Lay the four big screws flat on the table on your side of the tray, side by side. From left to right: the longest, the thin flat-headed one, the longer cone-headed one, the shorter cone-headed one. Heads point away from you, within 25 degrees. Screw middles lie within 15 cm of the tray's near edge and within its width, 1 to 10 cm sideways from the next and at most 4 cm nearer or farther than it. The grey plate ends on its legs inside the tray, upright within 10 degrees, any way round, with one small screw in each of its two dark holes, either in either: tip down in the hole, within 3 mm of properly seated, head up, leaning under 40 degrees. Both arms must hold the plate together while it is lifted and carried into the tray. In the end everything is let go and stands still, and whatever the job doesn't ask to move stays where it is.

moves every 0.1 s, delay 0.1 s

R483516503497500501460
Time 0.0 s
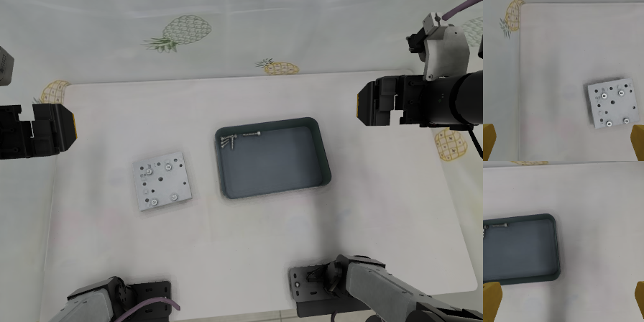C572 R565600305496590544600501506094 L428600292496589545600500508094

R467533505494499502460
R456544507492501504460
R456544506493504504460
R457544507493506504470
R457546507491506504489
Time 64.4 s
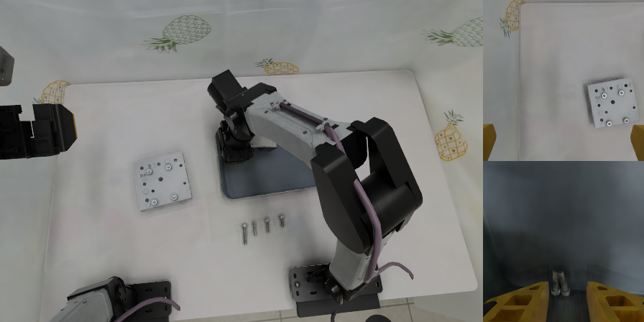C572 R499672310481598498521502402026 L428600292496589545600500508094

R499490503
R499490503
R499492502
R499495501
hold
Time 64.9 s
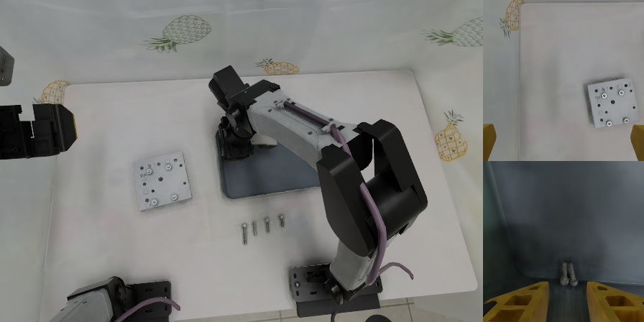C572 R499670311480598501520505402026 L428600292496589545600500508094

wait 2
R499506499499496499500
R499510499499493499500
R499513498498492499500
R500517496497493498500
R500520496496495497500
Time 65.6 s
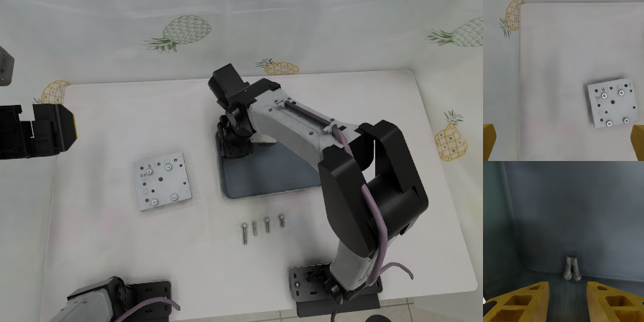C572 R498669311479598501523506403026 L428600292496589545600500508094

R501521496496496496500
R501522495495497496500
R501522495495497496500
R501521495495497496500
R501518495496497497500
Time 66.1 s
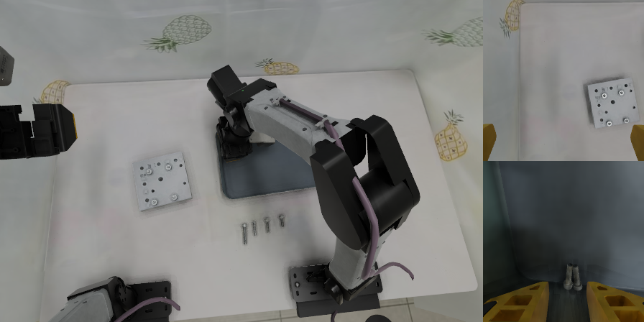C572 R498672312480598499525504403026 L428600292496589545600500508094

R501516495497497497500
R501514495497497498500
R501514495497497497500
R501515495497497497500
R500512496498498498500
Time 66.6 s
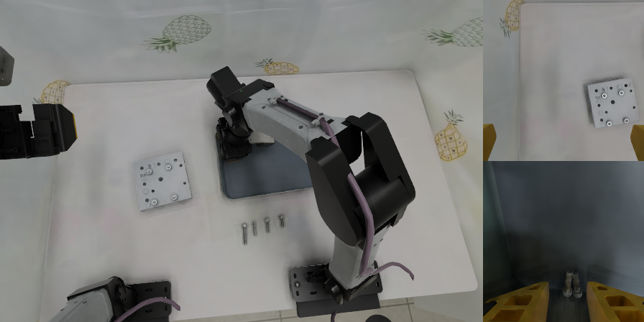C572 R498674311481598497525502403026 L428600292496589545600500508094

R500507497
R501504497
R501504497
R501504497
R501504497
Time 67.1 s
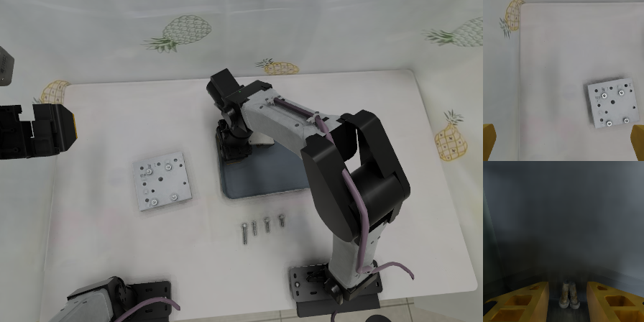C572 R498675311482598496526501404026 L428600292496589545600500508094

R501503497
R501503497
R501503497
R501503497
R501503497
R501503497
R501503497499500499474
R501503497499500499474
R501503501500500499492
R501503501500500499493
R501503501500500500493
R501503501
R501503501
R501503501
R501503501
R501503501
R501502501
R501503501
R501503501
R501503501
R501503501
R501503501
R501503501
R501503501
R501503501
R501503501
R505496501501501500493
R509490502503502501493
R524487503503499501493
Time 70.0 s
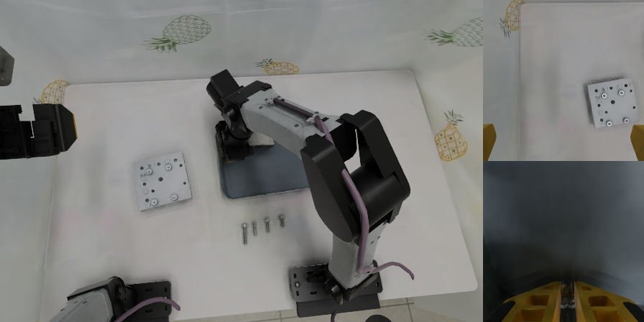C572 R498675310481598495527500404008 L428600292496589545600500508094

R538485504502494500493
R553484509501490499493
R559483511502487499493
R559483512504484500493
R557483512505482500493
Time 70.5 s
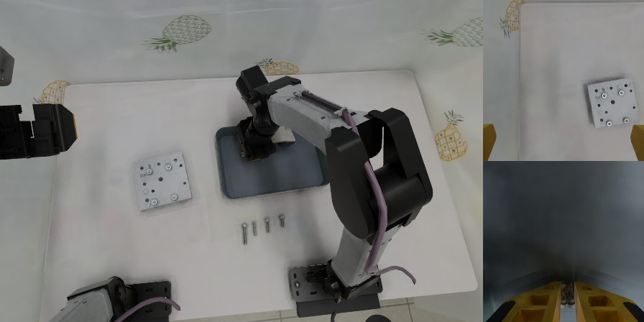C572 R513675310482598489534496406008 L428600292496589545600500508094

R540489510505486500493
R523496509506490500493
R511499507506494499493
R510502504504498498493
R510501504503500498493
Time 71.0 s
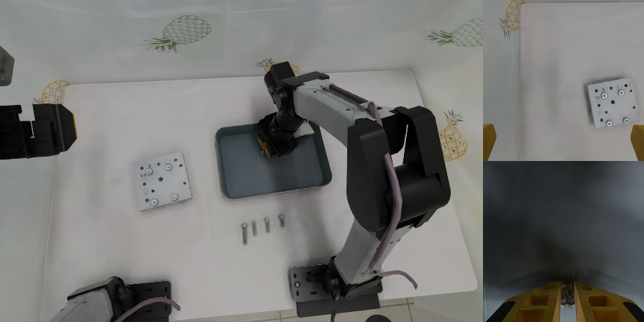C572 R523675312482598488547498412008 L428600292496589545600500508094

R510501504503501498493
R510501504503501498493
R510501504502501498493
R510501504502501498493
R510501504502501498493
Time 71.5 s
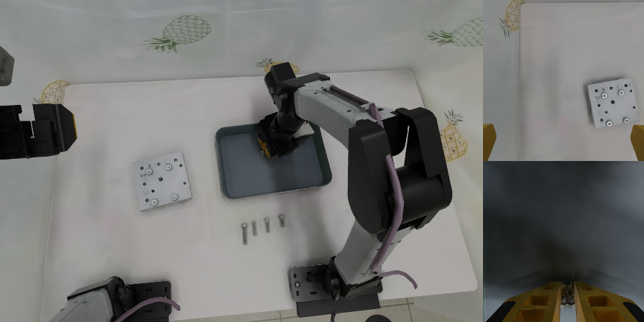C572 R523675312482598489548499412008 L428600292496589545600500508094

R510501504502501498493
R510501504502501498493
R510501504502502498493
R510501504502502498493
R510501504502502498493
R510501504502502497493
R510501504502502497493
R510500504502502498514 L518504504503507499460
R510500505502502498514 L537507508505514498460
R509492508505502498511 L551521508507519496460
R507484512508502499500 L555531507508520495460
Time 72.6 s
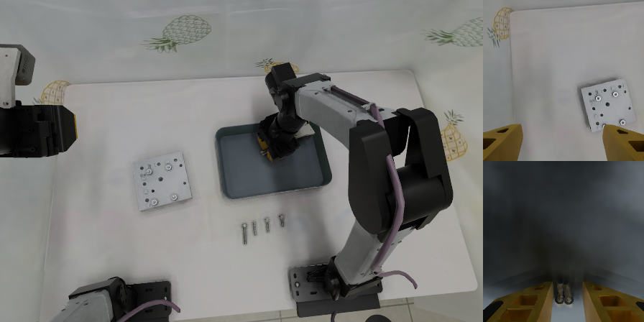C572 R524675311482598488548498412020 L437602296502587550600500495044

R509472512511497500500 L556540505507520494472
R510460513514492500500 L557543505505521494491
R513450509514483500500 L557543504505521494500
R515444505514476500500 L556542504505521494500
R518446504513471500500 L556540502505521494500
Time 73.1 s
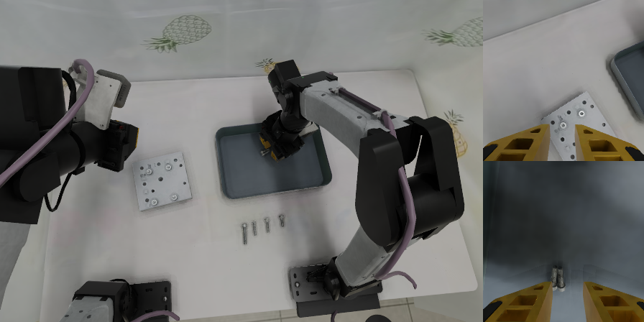C572 R527669309485598489560501420021 L460620301523579557594498465016

R519446507514468500500 L555538502505521494500
R522451507516467500500 L555537502505521495500
R523455507517466501500 L555539502504522495500
R525460504517465501500 L555543502503523497500
R526464501517465501500 L555545501503523497500
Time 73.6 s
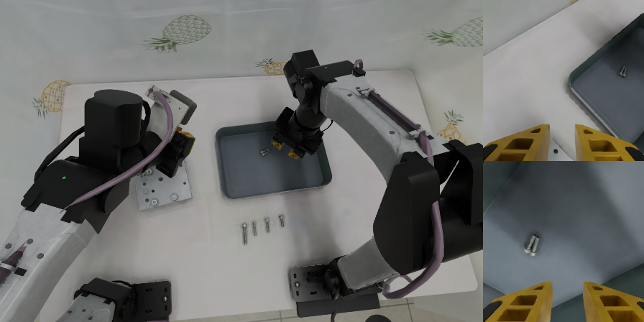C572 R534658307488599492587507451021 L482634305545569557580498440016

R528469497516465501500 L555545501504524498500
R530473494515465500500 L554545499504524498500
R531475493514465500500 L554546499504525499500
R531476492515464500500 L554546498504525499500
R530477492515464500500 L547555497502522499500
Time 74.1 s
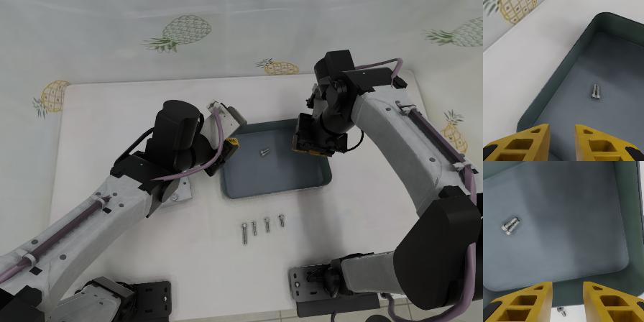C572 R545653304487599499599512492021 L505651310563561548559502419016

R529477491515464500500 L540562497500519500500
R528477491515463500500 L527551496497514502500
R528477491515463500500 L519535496496510502500
R527477491515463501500 L514508501500506499500
R525477491514463501500 L512495504503505498500
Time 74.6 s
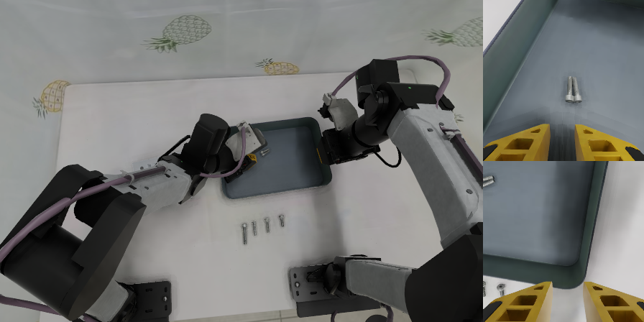C572 R557650300487599505593510534021 L514671309568565535547499412016

R523477490515462502500 L509494502503504498500
R522478490515462502500 L509495502502504498500
R522478491516462502500 L508496501502503498500
R521478491516462502500 L508496501502503498500
R513479495514471502500 L506498500
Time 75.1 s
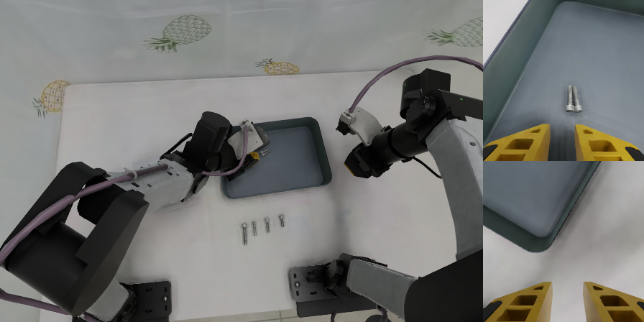C572 R569647295482598507570508571021 L516669309569563535545500411016

R504480500512481501500 L503500500
R499480504511490501500
R499481505510496501500
R499481504509499501500
R499481504508500501500
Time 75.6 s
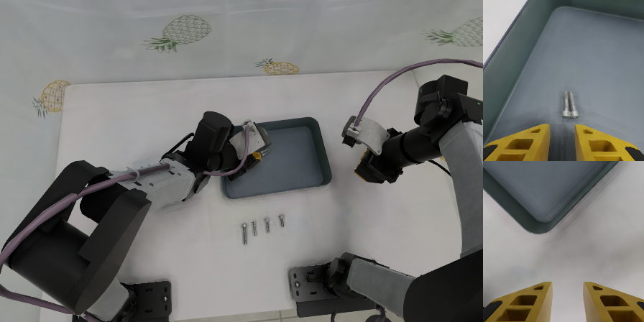C572 R570647294480598508557505582021 L516669309570563534543500410016

R499484504507501501500
R500489505505501501500
R501494503
R501497502
hold
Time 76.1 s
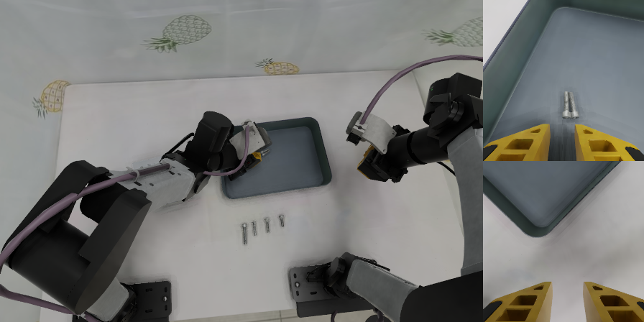C572 R570643295478597514558501582021 L516669309570562534543500410016

hold
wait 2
L504503499499498501500
L508505499498497502500
L507505499498496502500
L505506501497494502500
